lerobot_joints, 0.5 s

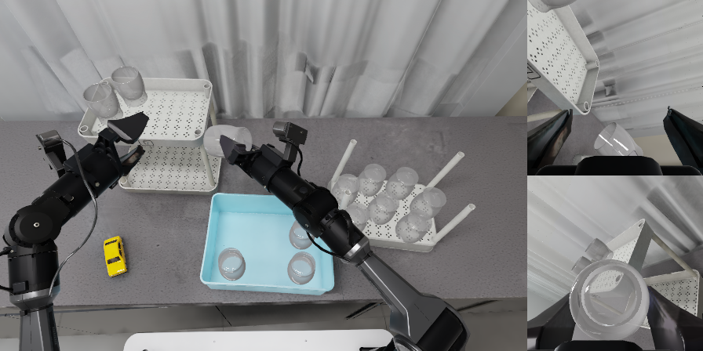R joints 41 91 -92 4 13 47, 398 45 330, 75 64 -16, 33 -58 -75, 63. L joints 11 72 -90 -50 48 -27, 379 220 385, 88 -43 -19, 3 -36 93, 92. Camera 1 -8 852, 52 -1 -85, -2 -100 0
{"right_j1.pos": 41.3, "right_j2.pos": 90.7, "right_j3.pos": -92.1, "right_j4.pos": 3.8, "right_j5.pos": 12.7, "right_j6.pos": 46.8, "right_grip.pos": 63, "left_j1.pos": 11.1, "left_j2.pos": 72.1, "left_j3.pos": -89.8, "left_j4.pos": -50.4, "left_j5.pos": 47.8, "left_j6.pos": -26.6, "left_grip.pos": 93}

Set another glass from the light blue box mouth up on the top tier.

{"right_j1.pos": 45.5, "right_j2.pos": 99.0, "right_j3.pos": -92.8, "right_j4.pos": 2.7, "right_j5.pos": -15.7, "right_j6.pos": 58.5, "right_grip.pos": 52, "left_j1.pos": 5.5, "left_j2.pos": 74.0, "left_j3.pos": -88.9, "left_j4.pos": -56.5, "left_j5.pos": 48.9, "left_j6.pos": -45.1, "left_grip.pos": 94}
